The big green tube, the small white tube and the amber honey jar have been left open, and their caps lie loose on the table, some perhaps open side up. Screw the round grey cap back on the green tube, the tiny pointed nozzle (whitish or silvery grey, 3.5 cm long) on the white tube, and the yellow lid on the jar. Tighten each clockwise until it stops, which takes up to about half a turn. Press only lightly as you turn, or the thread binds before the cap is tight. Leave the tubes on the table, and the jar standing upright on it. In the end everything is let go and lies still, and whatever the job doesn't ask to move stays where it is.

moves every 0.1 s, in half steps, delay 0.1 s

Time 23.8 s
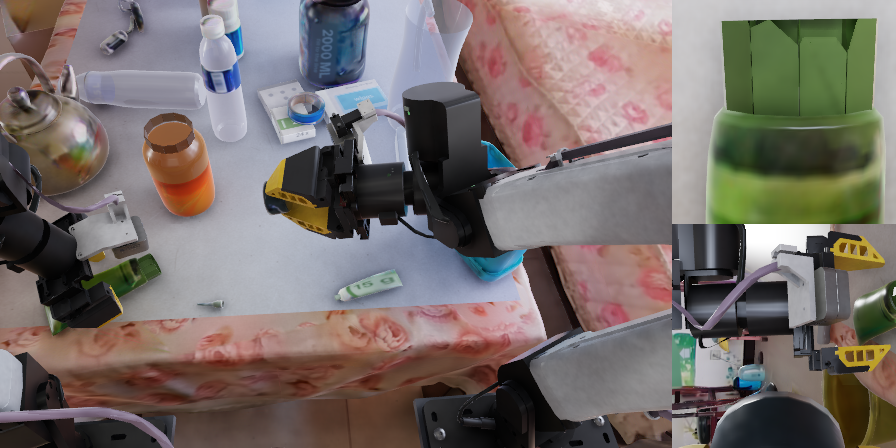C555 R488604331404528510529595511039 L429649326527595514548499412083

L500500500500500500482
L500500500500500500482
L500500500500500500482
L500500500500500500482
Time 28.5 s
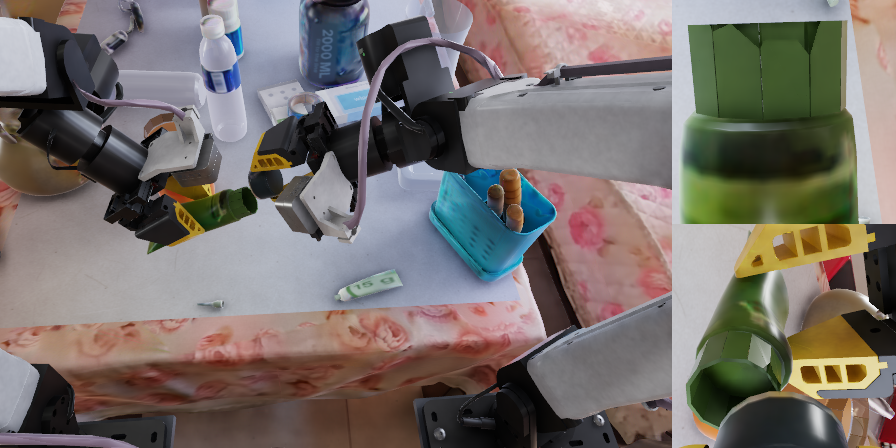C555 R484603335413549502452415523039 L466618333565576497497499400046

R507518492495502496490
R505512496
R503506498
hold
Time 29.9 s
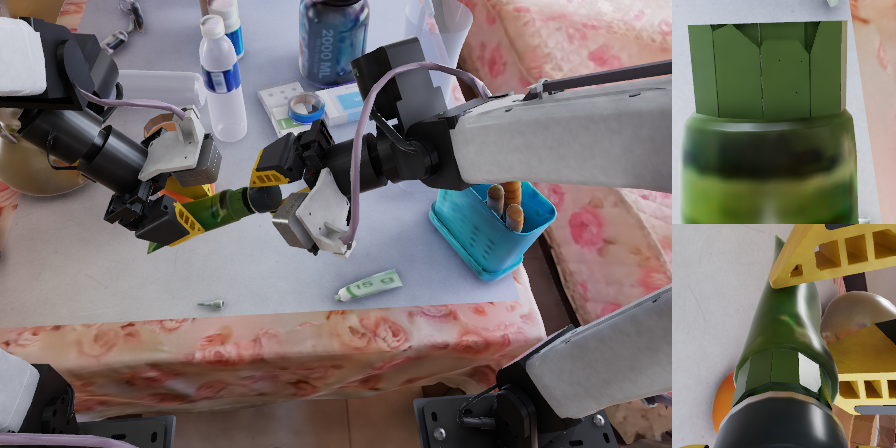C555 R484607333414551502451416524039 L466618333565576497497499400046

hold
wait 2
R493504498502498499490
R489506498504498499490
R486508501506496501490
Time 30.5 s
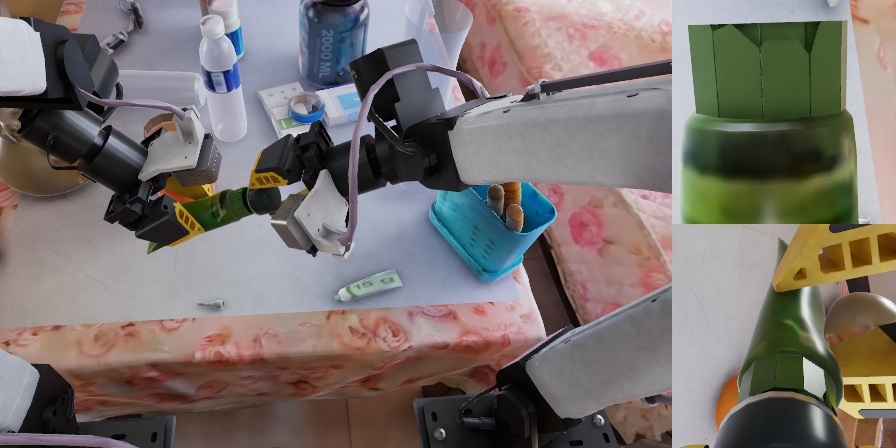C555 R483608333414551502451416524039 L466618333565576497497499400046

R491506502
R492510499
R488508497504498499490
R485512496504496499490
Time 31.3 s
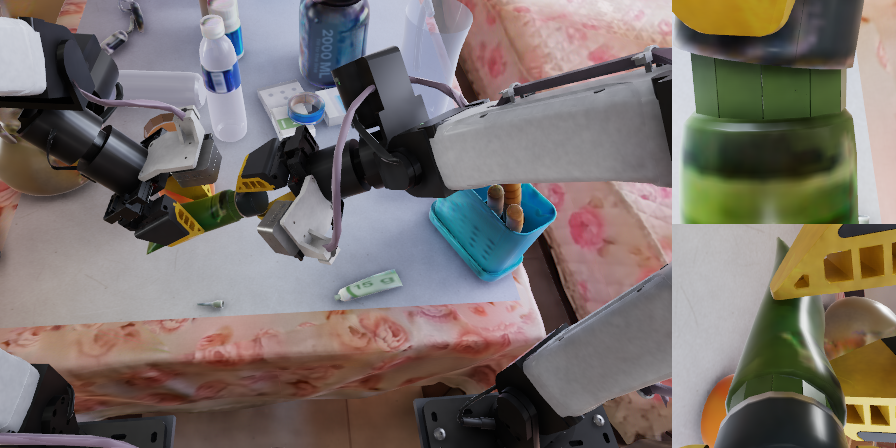C555 R479610334414551502451415519039 L466618333564576497497498400046

R488508497503498498490
R493506498
R495504496 L504496499
R495504496 L504496499
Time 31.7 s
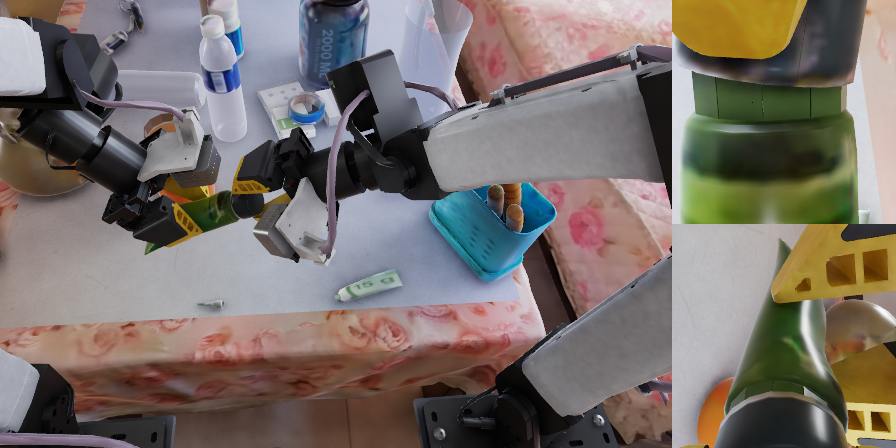C555 R478611334414550502451415518039 L465618333563577497498498400046

R495504496 L504496499
R495504496 L504496499
R496502498 L507496500
R496502498 L506496498
R496502498 L506496498
R496502498474514499490 L504496499
R495504496447528500490 L504496499
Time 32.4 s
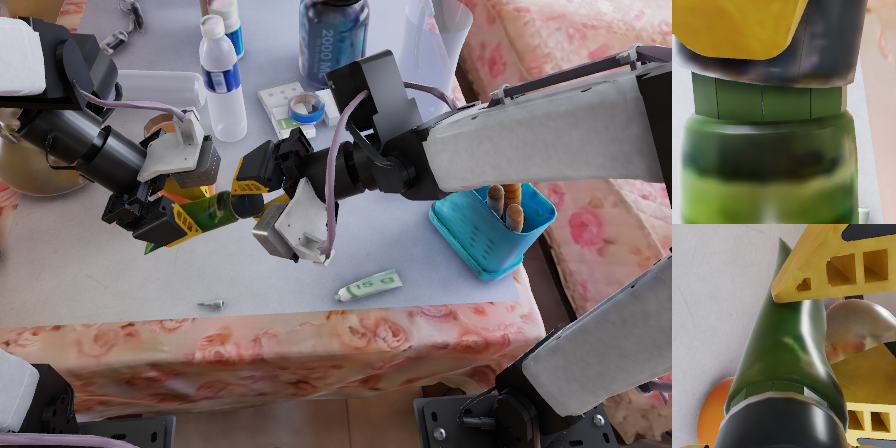C555 R478611334414551503451415519039 L465618333563577497498498400046

R493504498426542501490 L504496499
R493504498413548501490 L504496499
R492506496408552502490 L504496499
R492506496406552501490 L507496500
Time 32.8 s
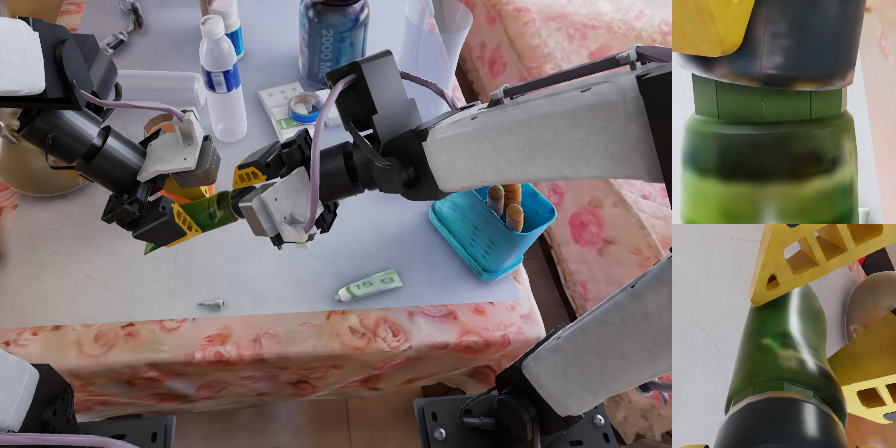C555 R478611334414551503459427554039 L465618333563578497498498400046

R492506496404552503490 L506496498
R492508496403554501490
R492508496401554502490
R492508496401554502490 L504498499
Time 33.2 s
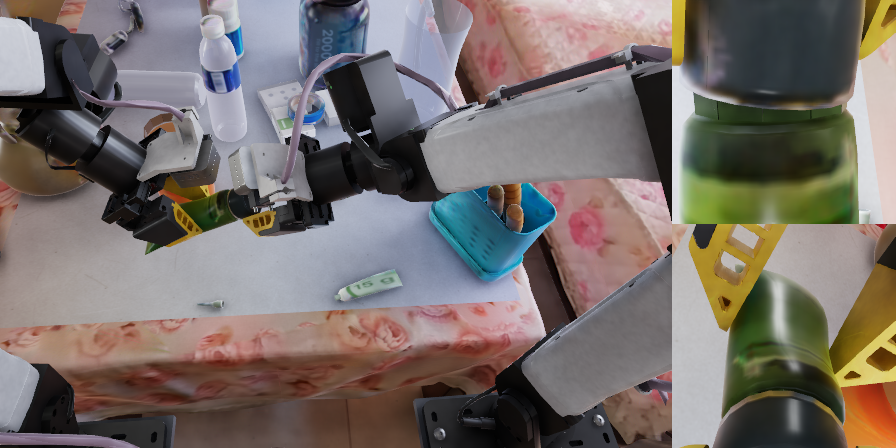C555 R477611334414550503480459589039 L465618333564577497498499400046

R492506496401554502490 L504498499
R492506496401554502490 L506498498
R492506496403554501490 L506496498
R492506496403552501490 L507496500
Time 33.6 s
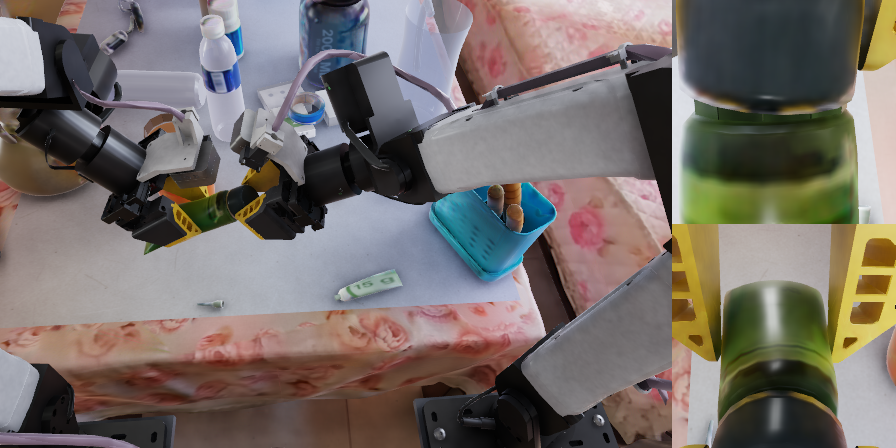C555 R477611334414551504507504600039 L465618333563577497498499400046

R492506496403552501490 L506498498
R492506496401552502490 L504498499
R490504497403554501490
R489504498404554503490
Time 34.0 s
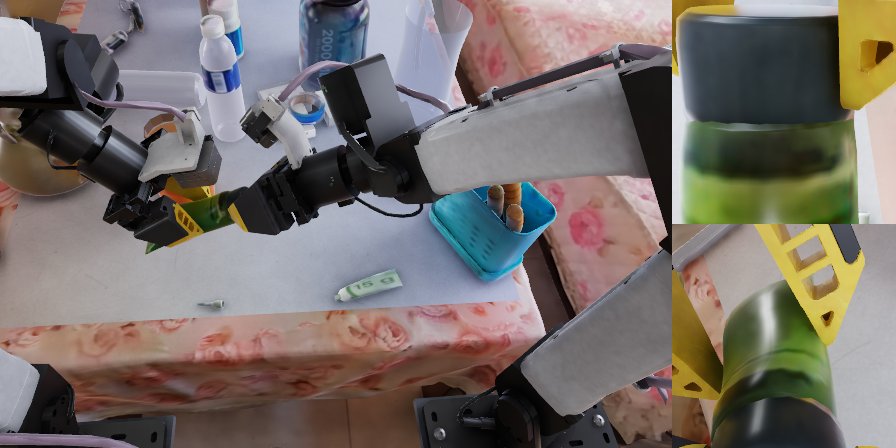C555 R477612334414551503532548582039 L466618333564577497497499400046

R489502498404554503490
R492502499404554503490
R490500500404554503490 L503496500
R492500499404554503490 L504496499
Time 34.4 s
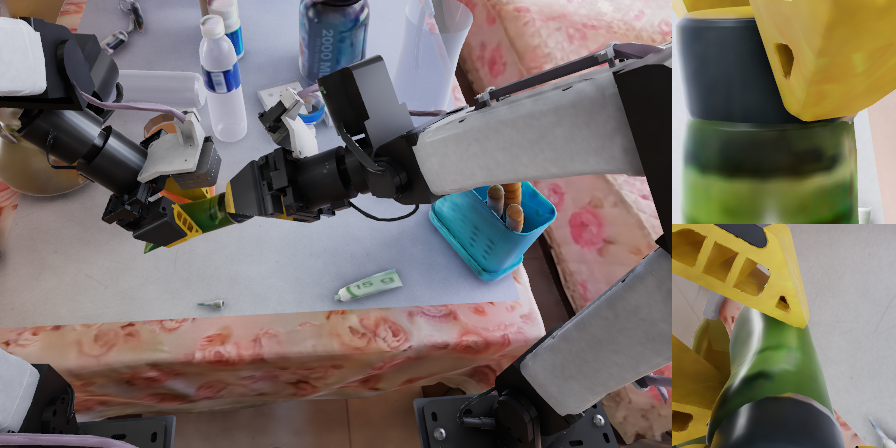C555 R476612334414551503548578540039 L465618333563578497496499400046

R492502499404554503490 L504496499
R490502500404554503490 L504496499
R489502498402554504490 L504496499
R489502498401554502490 L504496499
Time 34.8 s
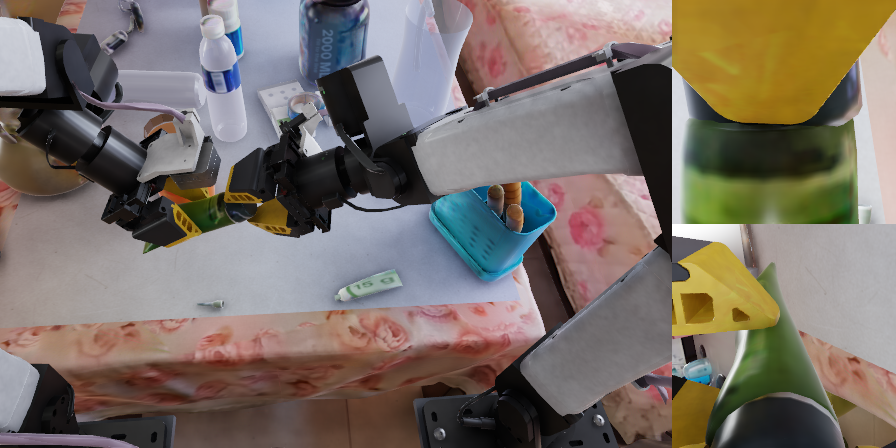C555 R476613334414552503551585489039 L465618333563578497496499400046

R489502498400556503490 L507496500
R500500500500500500490 L508494501501498494490
R500500500500500500490 L511494504502500493490
R503500500506496501490 L511494504502502493490
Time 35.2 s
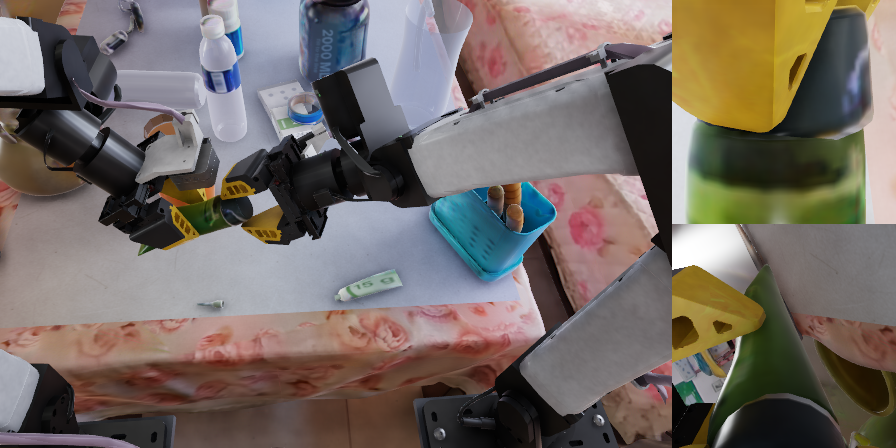C555 R475613333414551502547580463039 L465619332562578496498497400046

L508494501502502493490
L508494501502502493490
R502500499492504499490 L508494501502502493490
R502498499480510500490 L508494501502502493490
R504498499470516500490 L508494501502502493490
R506496498460522500490 L508494501502502493490
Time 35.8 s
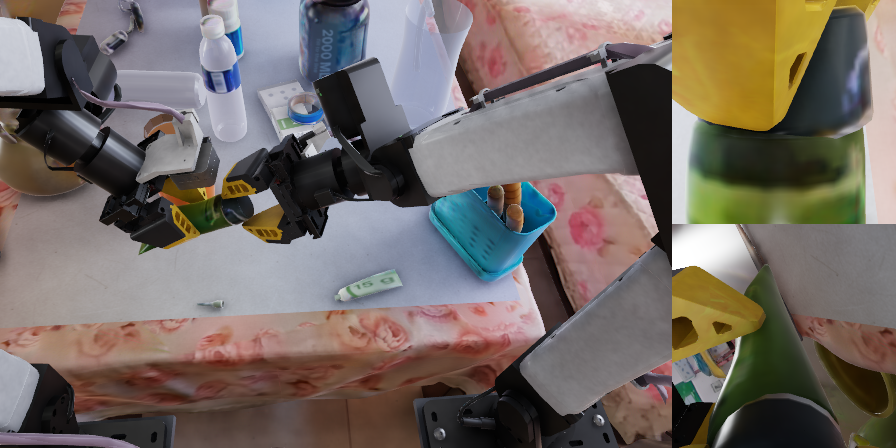C555 R475613333414551502547580463039 L465619333562578497498497400045

R500500500500500500490 L508494501502502493490
R500500500 L510494503504502495490
R503500500 L508496504504502495490
R503500500 L508496504504502495490
R506498501 L508496504504502495490
R506498501 L508496504504502495490
R506498501500500500520 L508496504504502495490
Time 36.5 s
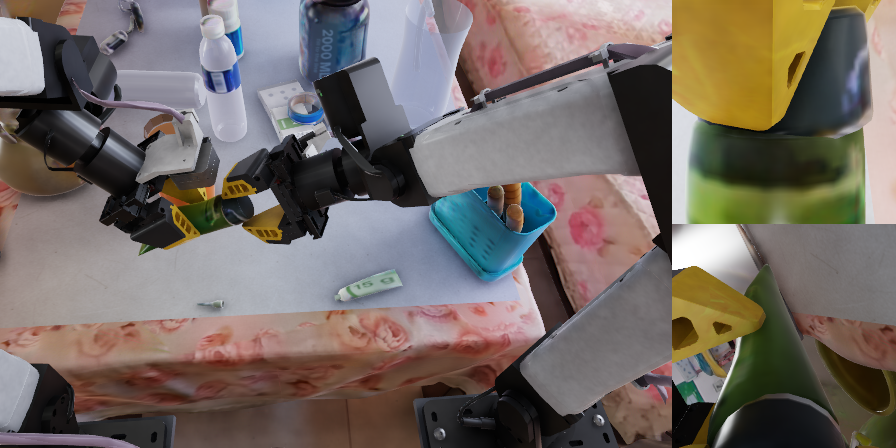C555 R475613333414551502547580462039 L465619332563578496498497400045

R504498499500500500520 L507496502
R504498499499500498513
R504498499 L482518499498500514490
R504498499 L477522500498500517490
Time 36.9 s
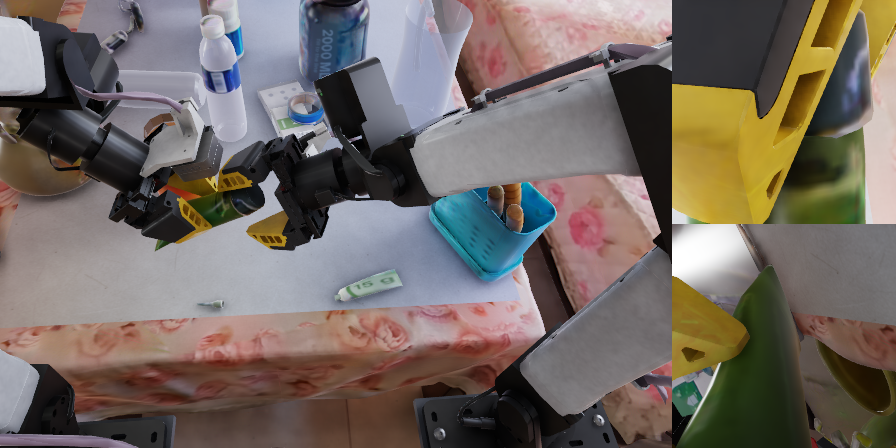C555 R476612333414551502547580462058 L469615333570571497498499400045

R503498500 L479522499499500516490
R513492500 L470526500499500516490
R520486503 L463530501498500514490
R533474500506496501500 L436544488497494520490
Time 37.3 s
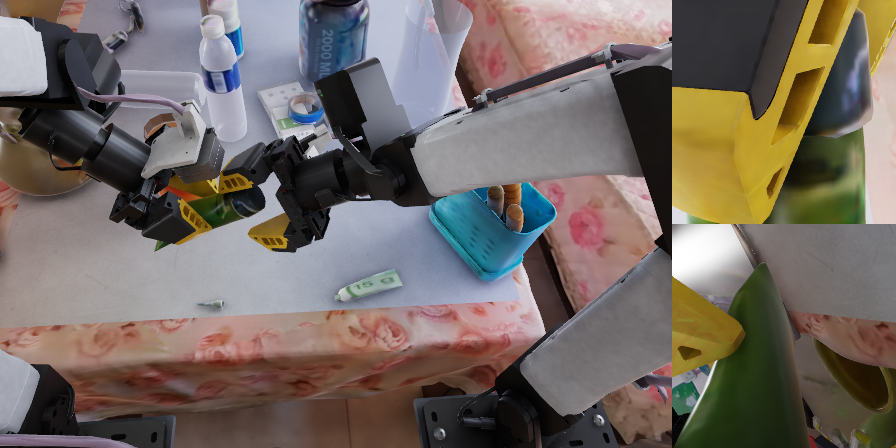C555 R476613332415552501548579461059 L469615333569572497496499400045

R546468501508494501500 L410558478494484525490
R539474498521480494491 L382572451489470536490
R522478496536466491491 L374574433489464546490
R498482497553450487482 L368574439487456552490
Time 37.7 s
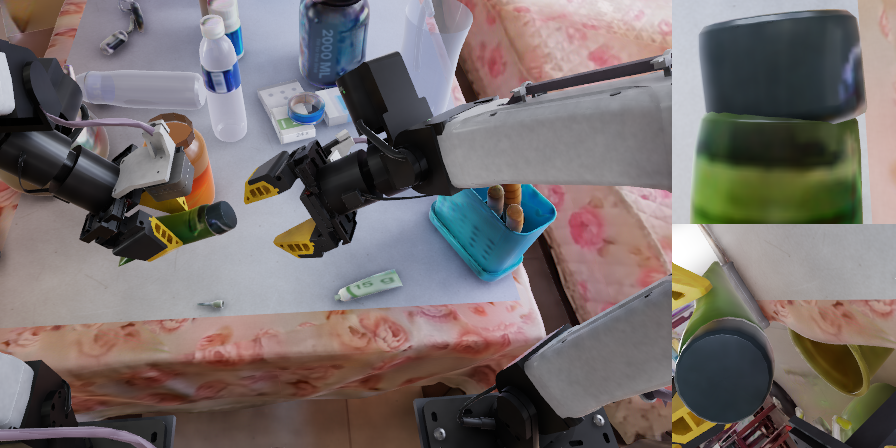C555 R484613328419559495555573459053 L457622329564577503508497400045

R482484503566440485486 L364576460484448558490
R478500504570436480493 L375580484478446554490
R477514500571434474500 L387582493475446549490
R481520502569434472500 L418576492477458535490
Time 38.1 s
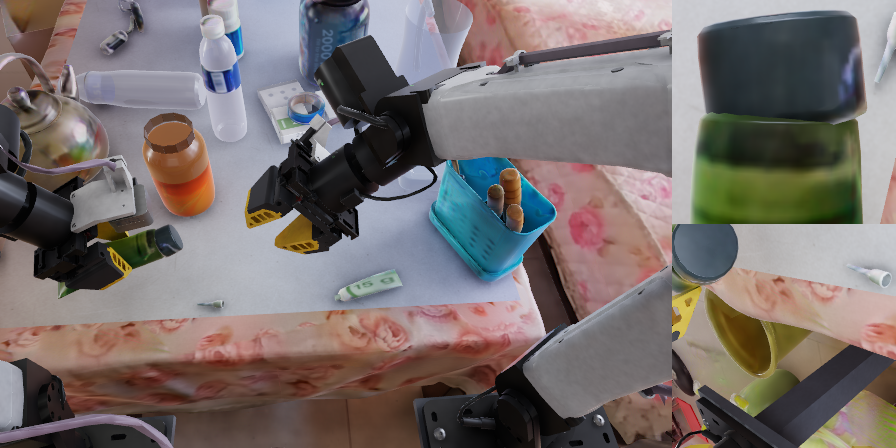C555 R484613324430570487571570492037 L439631328542589517533503406045

R484520505568434471500 L445578477474470525490
R483518508564430472500 L469576469476482515490
R483520508559428472500 L475572471481488512490
R482518509553424474500 L480562470483490511490
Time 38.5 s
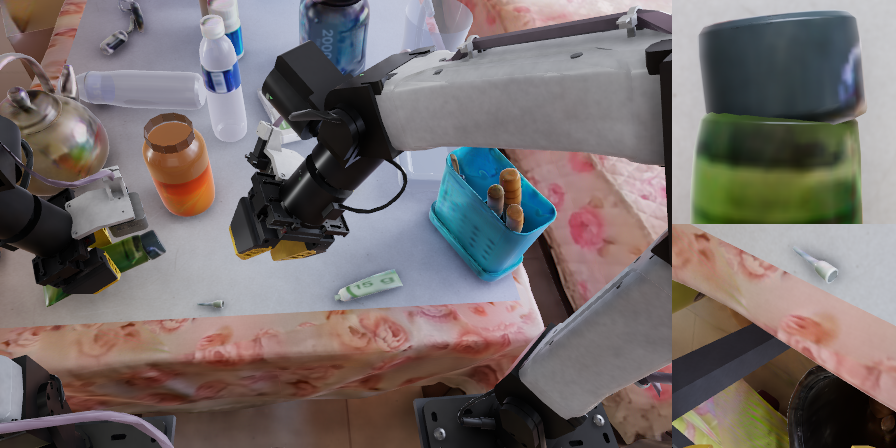C555 R483618320448584485577553535037 L432640329532593519544503410045

R483518508547422476500 L481554469483492511490
R482516509543418477500 L483540471484494509490
R482516509540418477500 L484530472484494509490
R480516507540416477500 L485524474486494508490
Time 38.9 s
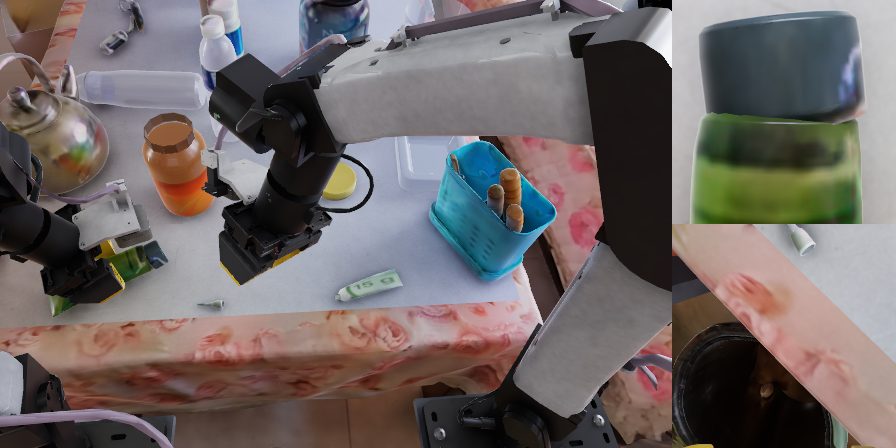C555 R482622317470594483563533571037 L432645329531593518545502411045

R479518506539416478500 L483522475487494510490
R479518506537418477500 L483522475487496510490
R480520507535418476500 L483522475487496510490
R483526511533430480500 L486518478489496508490
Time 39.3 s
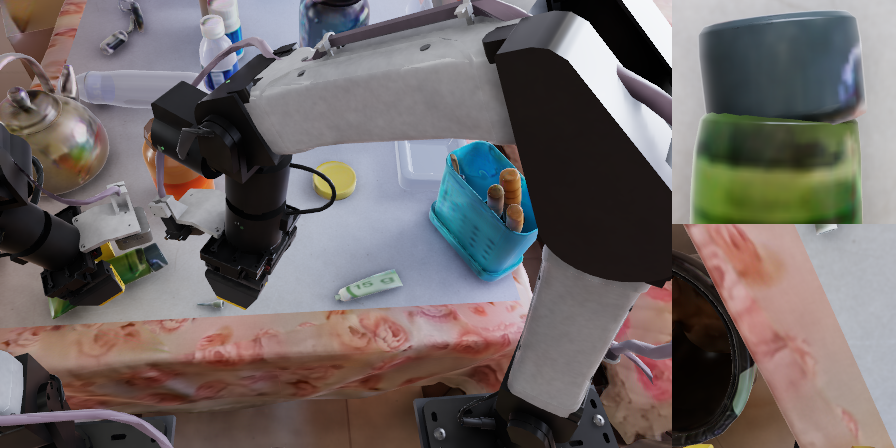C555 R480625314490599488531514594037 L432646328530594516546501411045

R484534515528440484500 L489512486492496506490
R488532517520460490500 L492506493
R486530518514476495500 L492506493
R483516518510486503500 L492504493
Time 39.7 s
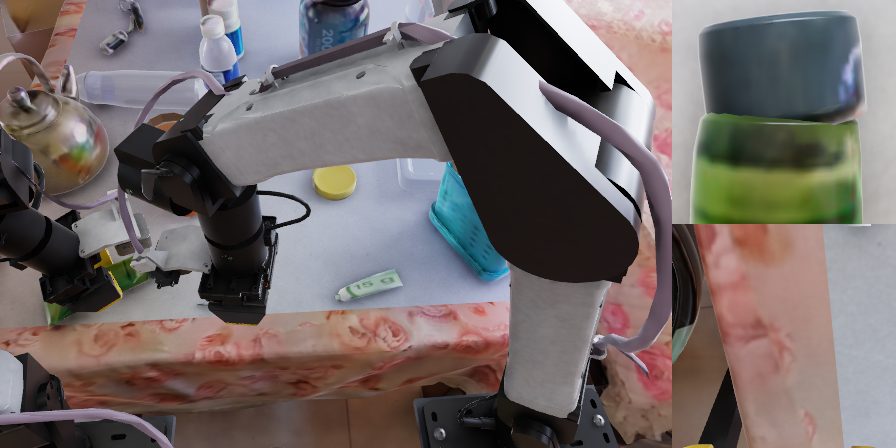C555 R480630313502600496505504600037 L431648326529595514547499412045

R485510514507492502500 L495504494
R487506510504494502500 L494504495
R489506508504496502500 L494504495
R489506508504496502500 L495504496
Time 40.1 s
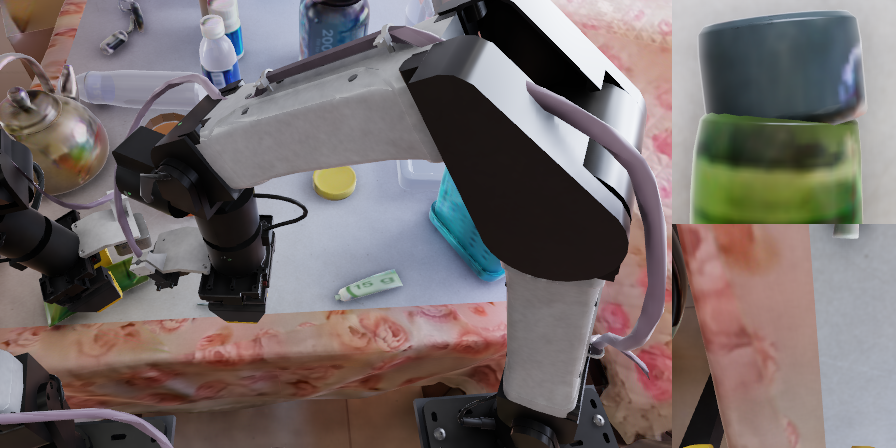C555 R479631314502600498502502600037 L431648326529595514547499412045

R489506508504496502500 L495504496
R489506506 L495502496
R491502504 L495502496
R492498503 L495502496
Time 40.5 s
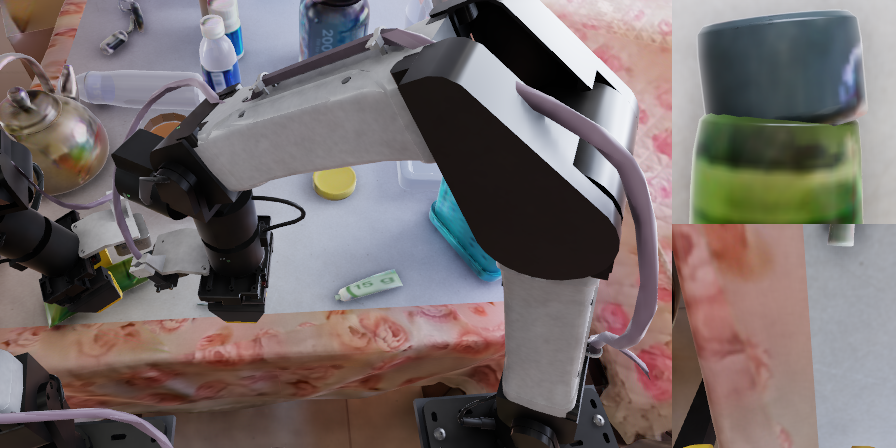C555 R479632314503600499500501600037 L431648326529595514548498412045

R492496503 L496502498
R492496503 L496502498
R494496502 L496502498
hold
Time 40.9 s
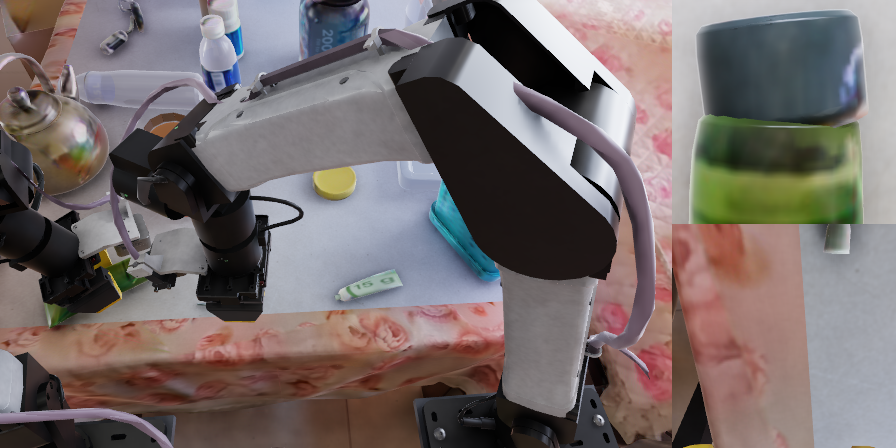C555 R478632315502600499500501600037 L431648326529595514548498412045

hold
hold
hold
L499500498500502500525
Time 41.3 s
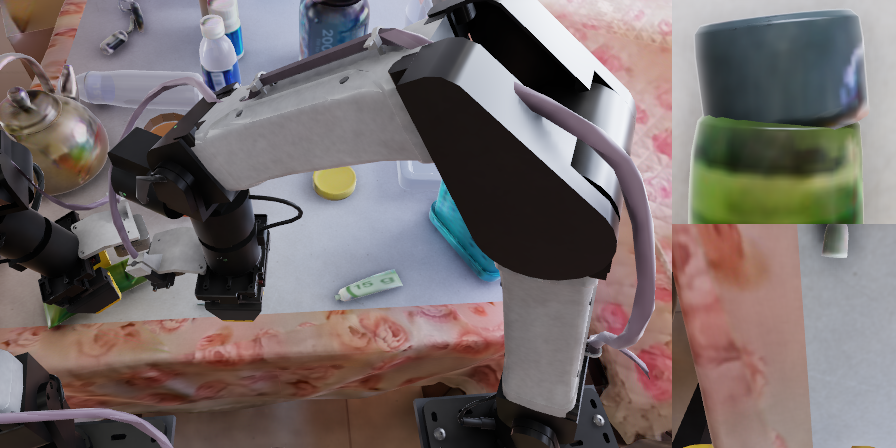C555 R478632315502600500500501600037 L430648326528595514548498412045

L499500498500502500525
L509494506504502495516
L521490511508502487500
L524490512508502487500
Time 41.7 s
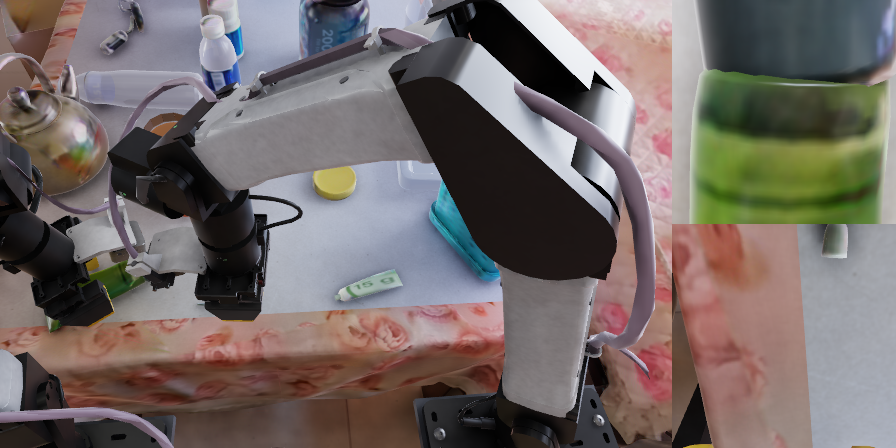C555 R478632315502600500500500600037 L427649324521597510549499413069

L524490512508504487500
L517478509508502487500
L509466506507502490500
L495438504508500494500
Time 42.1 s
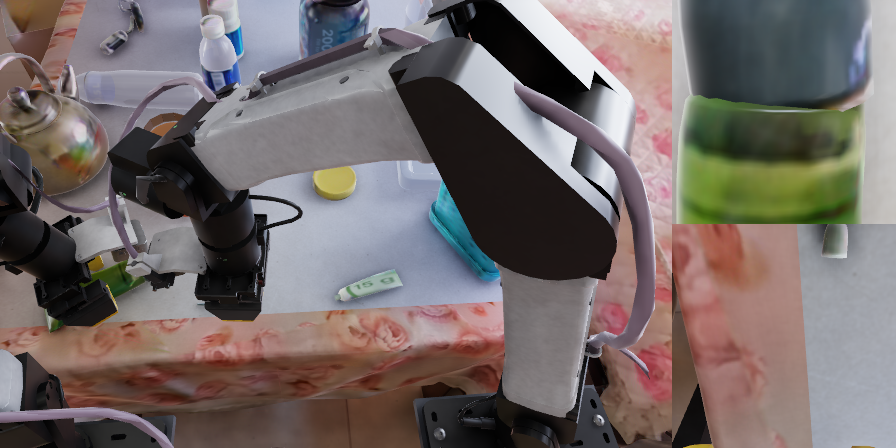C555 R478632315502600500500500600037 L429649324526596510548496413069

L478412511510496497500
L475404527512478493491
L476408538513464490491
L486418538507444480482
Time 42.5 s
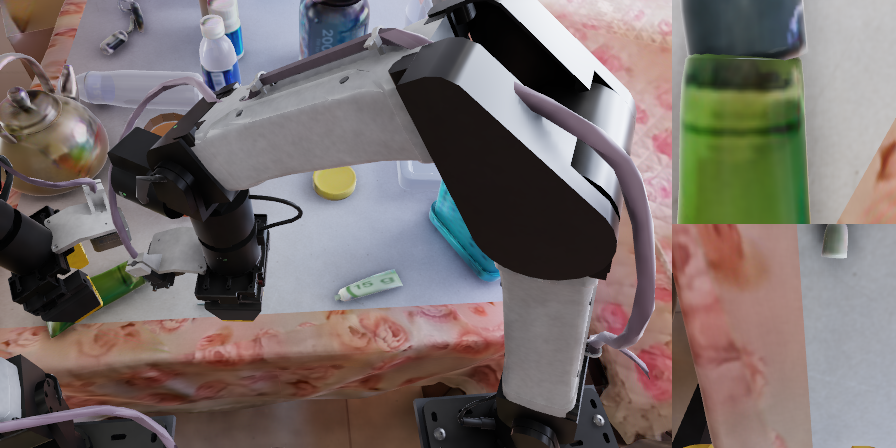C555 R478632315502600500500500600037 L428638321529595509553492416063

L493424538502430473482
L497426540503420470482
L500424540501414469482
L502422539499412466485
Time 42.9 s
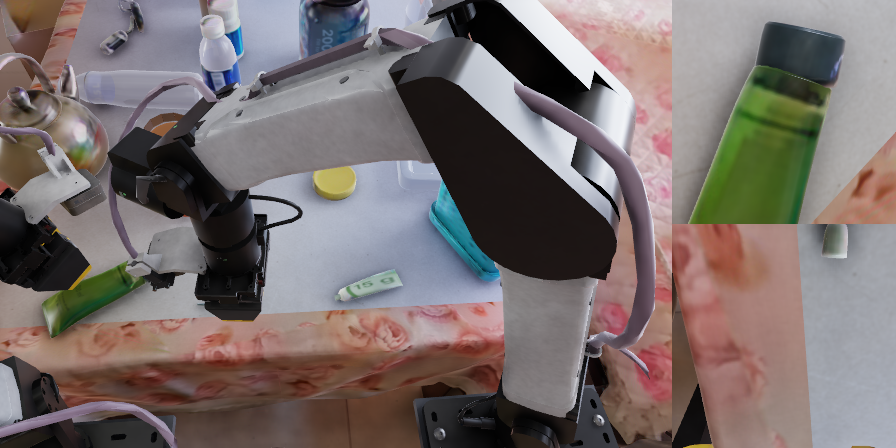C555 R478632315502600500500500600037 L427629323536592518576483437036

L501422537498410464493
L499422538498410464500
L499420536497410462500
L498418534494408462500
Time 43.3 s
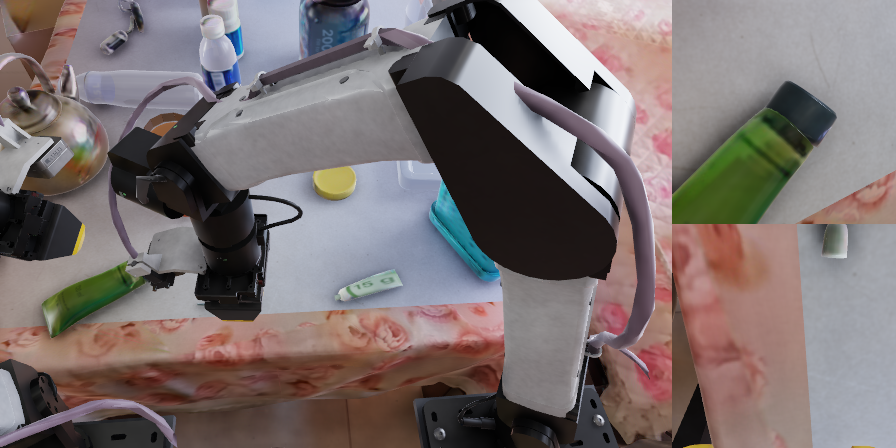C555 R478632315502600500500500600037 L428620325539587531591468474025

L499418531494408462500
R484504509 L497416530493408458500
R469508516 L497416530491408454500
R454522522 L499406531487404440500
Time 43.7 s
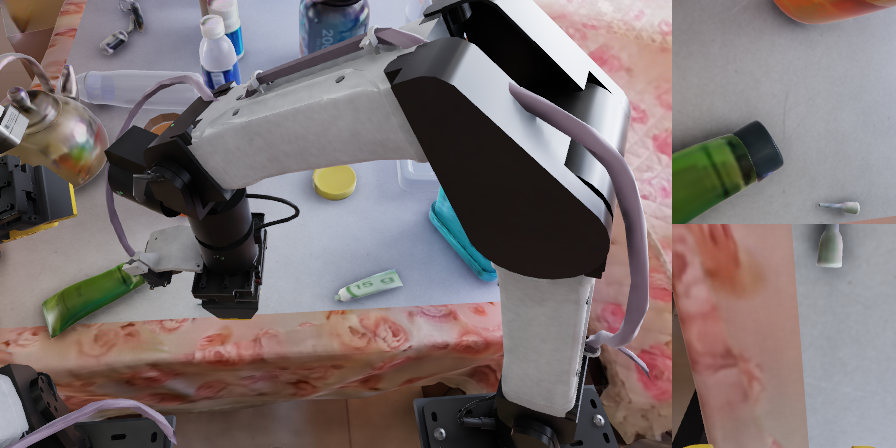C555 R476632316501600500500500600037 L429611328537582543586452516025

R448534524 L500398533483402428500
R465536517 L503390533482400413500
R483532508 L503384533480400405500
R495518504 L504378532481398399500
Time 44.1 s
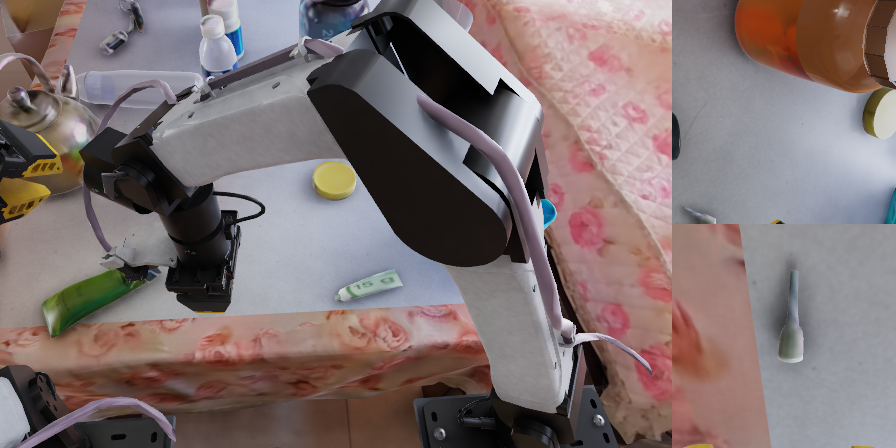C555 R469637319502600499500501600037 L429599331541574553548433557025

R495508504 L507374532480398395500
R497502502 L509376528480402395500
R497500502 L506380528481404396500
L504400522483422412500
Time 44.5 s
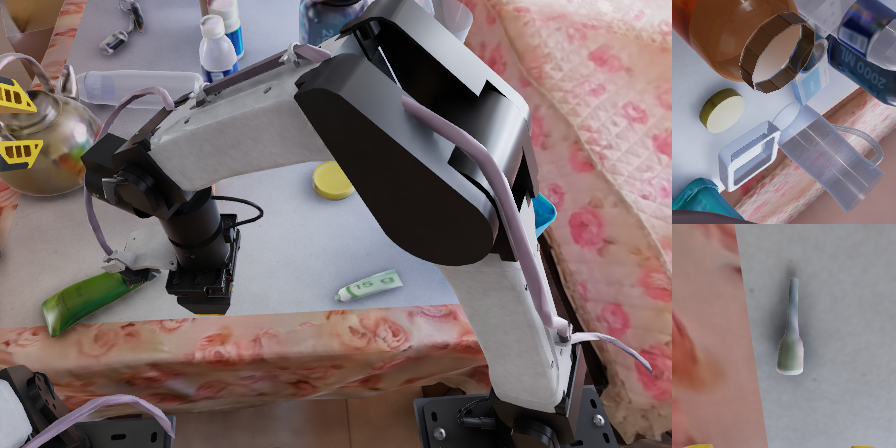C555 R468639319502600499500501600037 L431583335542560568481433572025

L504420515486440428500
L503446510491462452500
L502460509497478472500
L502466506503490488500
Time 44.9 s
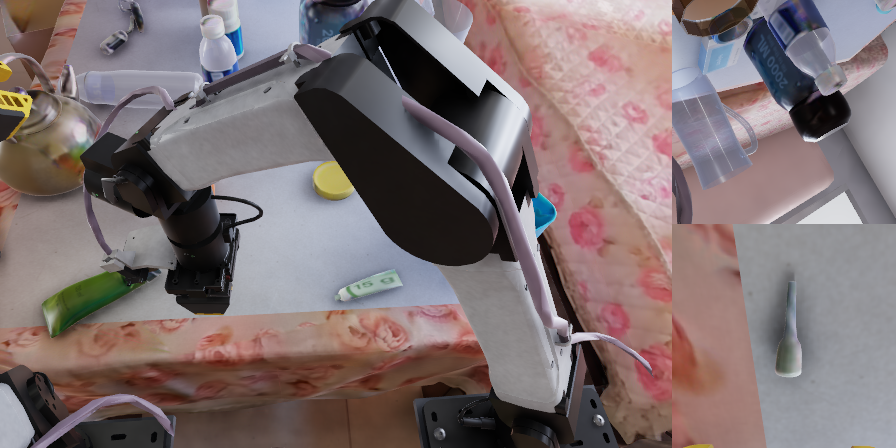C555 R468639319502600499500501600037 L430576337539553575441452565025

L502468506506496495500
L502468506507498500500
L502468506508500501500
L504472505507500502500
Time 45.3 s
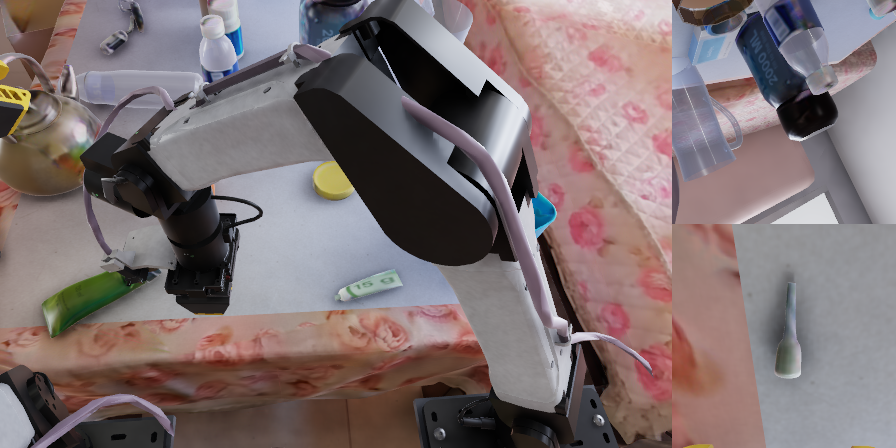C555 R468639319502600499500501600037 L430574337538552576436455563025

L504482502
L503492500
hold
hold
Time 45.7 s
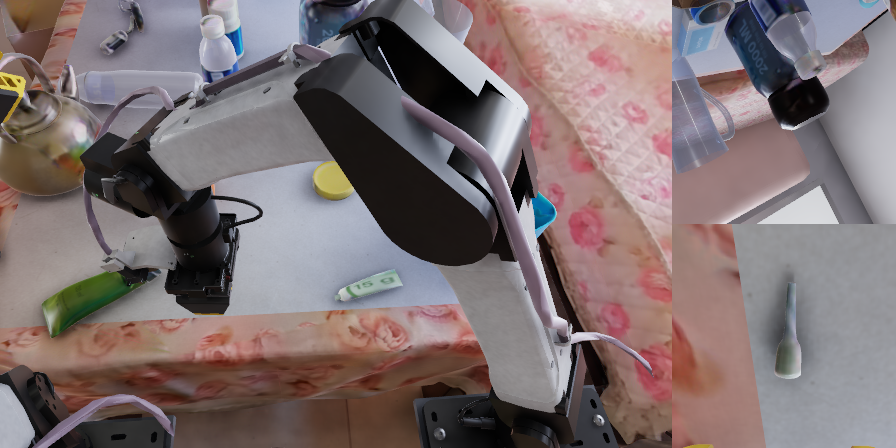C555 R468639320502600499500501600037 L431571338538551578436453561025

hold
R498510501500502500491
R498520501500504500491
R498540501500504500495
R502552499499506498500
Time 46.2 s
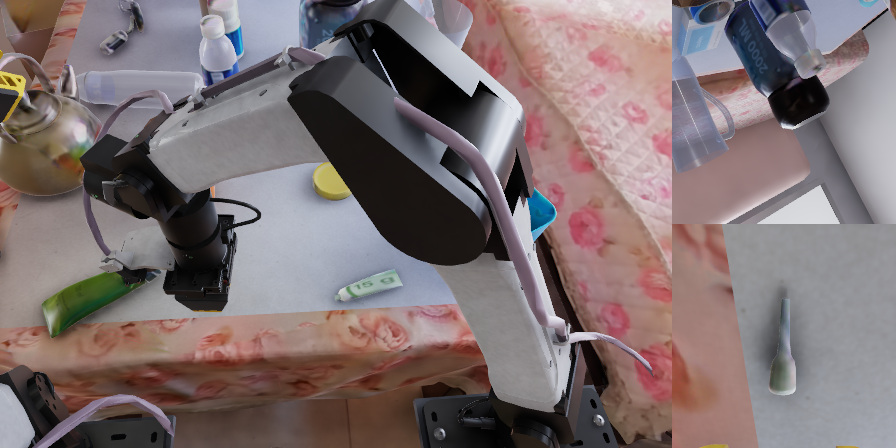C555 R466640320500600500500500600028 L431571338538551578437453561025

R511558494498506494500
R522562489496506491500
R526550488496506491500
R526540488497504492500
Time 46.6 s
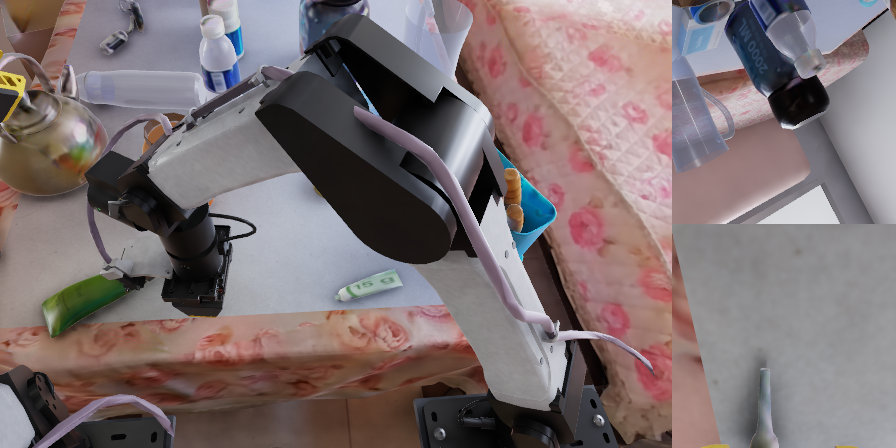C555 R464648321499600501501499600028 L431571338538551578437453561025

R523524490498504494500
R523518490498504494500
R522514489497504492500
R523514490497504492500
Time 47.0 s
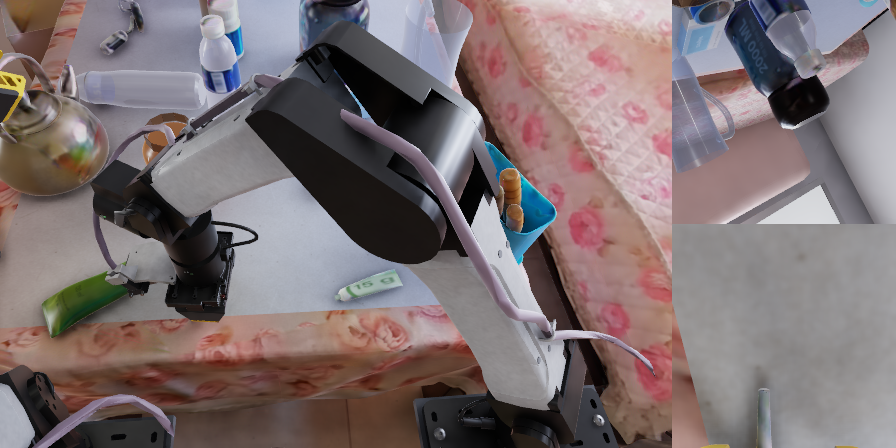C555 R465650321499600501502499600028 L431571338538551578437453562025

R523512490497502492500
R522512489497502492500
R518510491498502494500
R514506495
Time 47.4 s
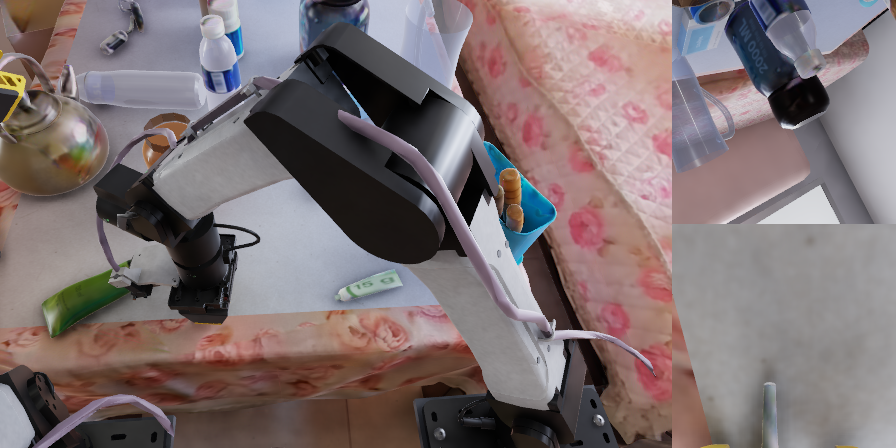C555 R466651321500600500502500600028 L431571338538551578437453561025

R509502496
R506502495
R508502497
R508502497499500498494
R508502497499500498494
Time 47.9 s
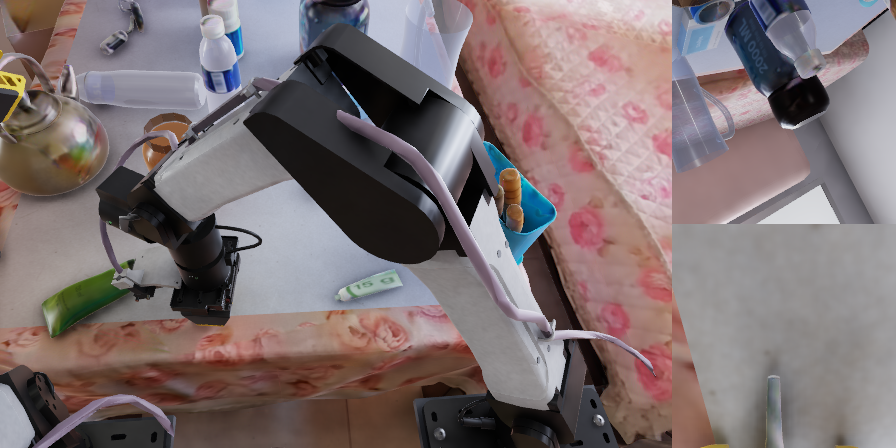C555 R466652320501600500503500600026 L431571338538551578437453561025

R506502498499500498488
R506502498499500498488
R506502498499500498490
R504502499499500498493
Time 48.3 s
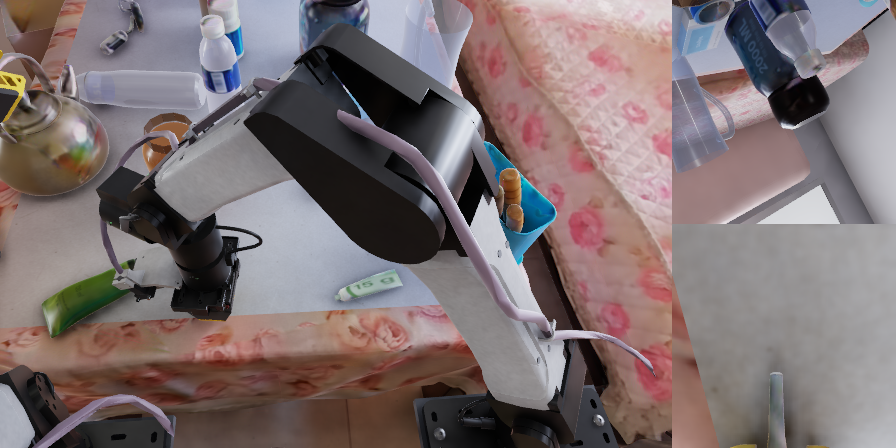C555 R467652320501600500503500600011 L431571338538551578437453561025

R504502499499500498494
R503502498499500498495
R503502498500500500495
R503502498500500500504
R503502498
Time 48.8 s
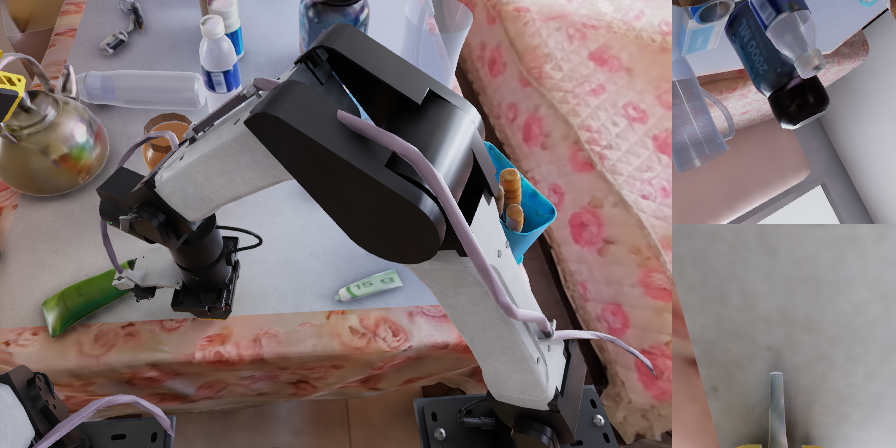C555 R467652320501600500503500600010 L431571338538551578437453561025

R503502498
R503502498
R503502498
R503502498
R503502498
R503502498
R504484499
R506466498
R516434511492490509500 L515512496501506502500
R523400523487482520500 L530524493501512502500
